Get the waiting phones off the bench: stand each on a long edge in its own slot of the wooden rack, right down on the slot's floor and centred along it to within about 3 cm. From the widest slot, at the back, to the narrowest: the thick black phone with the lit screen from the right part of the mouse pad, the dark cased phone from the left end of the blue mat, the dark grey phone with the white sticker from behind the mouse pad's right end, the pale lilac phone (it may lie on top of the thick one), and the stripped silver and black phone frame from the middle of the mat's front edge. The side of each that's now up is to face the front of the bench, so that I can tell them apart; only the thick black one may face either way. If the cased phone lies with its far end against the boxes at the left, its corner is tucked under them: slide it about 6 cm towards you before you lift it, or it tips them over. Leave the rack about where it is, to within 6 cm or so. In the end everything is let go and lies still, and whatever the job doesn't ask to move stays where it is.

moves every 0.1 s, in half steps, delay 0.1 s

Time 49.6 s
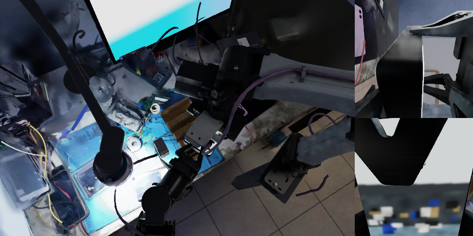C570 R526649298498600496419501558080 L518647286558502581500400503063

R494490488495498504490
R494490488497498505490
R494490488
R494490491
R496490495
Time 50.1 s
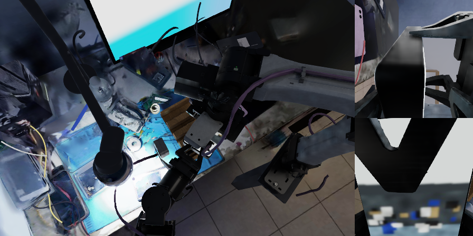C570 R525649297498600495419501558080 L518647286558502581500400503063

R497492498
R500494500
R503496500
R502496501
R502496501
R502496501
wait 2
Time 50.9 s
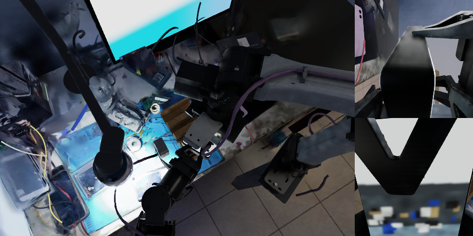C570 R525648296496600494418500558080 L518647286558502581500400503063

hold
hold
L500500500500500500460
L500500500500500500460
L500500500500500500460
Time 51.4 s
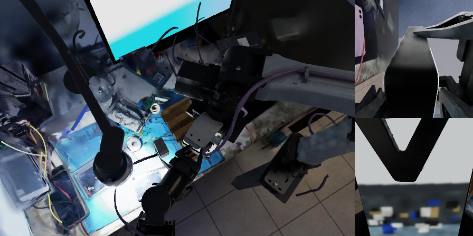C570 R525648296496600494418500558080 L518647286558502581500400503036

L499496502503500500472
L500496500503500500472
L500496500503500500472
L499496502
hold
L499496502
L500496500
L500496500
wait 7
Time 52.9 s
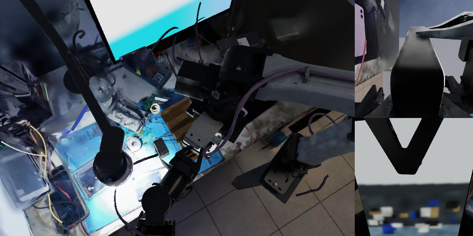C570 R525647296496600494418500558080 L518647286558503581500400503029

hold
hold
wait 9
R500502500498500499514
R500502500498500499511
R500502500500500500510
